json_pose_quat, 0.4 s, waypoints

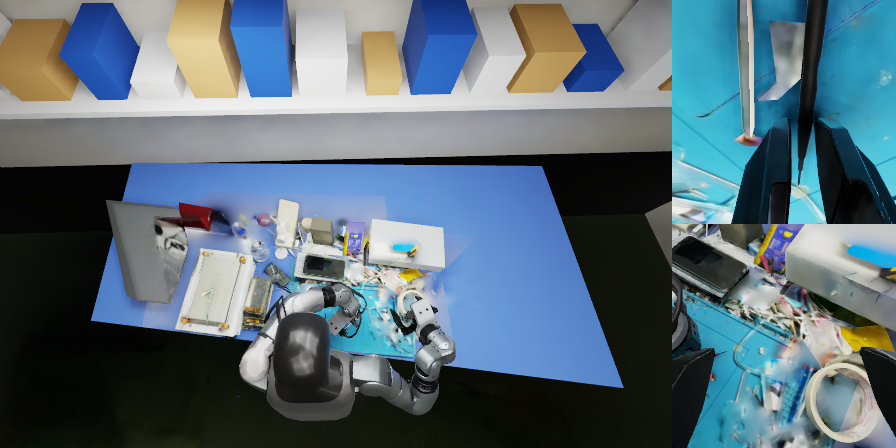R 177 -268 204, 73 37 -57, 42 -91 -5, 82. L 180 -108 13, 0 -1 -100, 71 71 -1, 13. Camera 18 -40 1157, 41 -2 -91, -1 -100 2
{"right": {"position": [0.177, -0.268, 0.204], "rotation": [0.119, -0.869, -0.178, -0.447], "gripper": 0.082}, "left": {"position": [0.180, -0.108, 0.013], "rotation": [0.001, 0.383, 0.924, -0.006], "gripper": 0.013}}

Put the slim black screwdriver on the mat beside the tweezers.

{"left": {"position": [0.179, -0.106, 0.035], "rotation": [-0.002, 0.385, 0.923, -0.003], "gripper": 0.000}}
